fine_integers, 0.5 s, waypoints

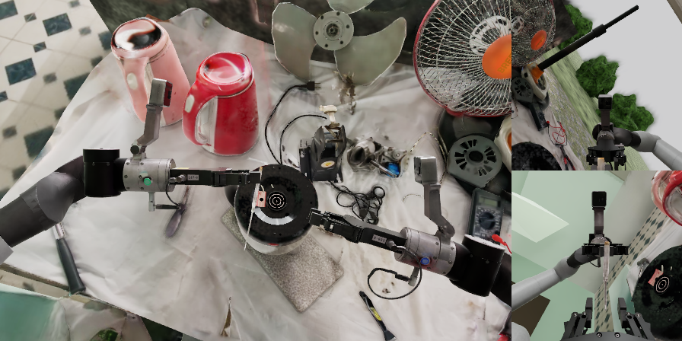R 338 -66 306, 12 99 4, 50 -2 -86, 31. L 383 52 322, 15 -99 3, -49 -5 87, 10. Camera 129 1 901, 42 8 -91, 18 -98 0
33806,-6601,30594,-15179,-3129,-5136,3141,38279,5185,32225,15396,-2817,5269,978

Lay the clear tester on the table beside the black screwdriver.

30336,-12498,29623,-16237,-4408,-4205,3709,39133,10701,31438,17248,-2879,5159,0
